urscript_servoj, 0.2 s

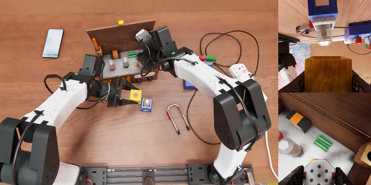R joints 27 116 81 -17 -12 -13, 461 7 102, 49 45 -75, 69 -73 1, 39. L joints -12 96 55 -36 60 -99, 275 37 131, -8 -88 -47, 99 -14 9, 42. Camera 65 30 792, 32 -1 -95, -3 -100 0
servoj([0.4686, 2.0253, 1.4162, -0.2996, -0.2013, -0.2320]) # right
rq_move(153) # right
servoj([-0.2143, 1.6784, 0.9659, -0.6229, 1.0530, -1.7355]) # left
rq_move(146) # left

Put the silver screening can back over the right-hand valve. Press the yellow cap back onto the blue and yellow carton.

servoj([0.4697, 2.0255, 1.4236, -0.2994, -0.2011, -0.2310]) # right
rq_move(170) # right
rq_move(165) # left
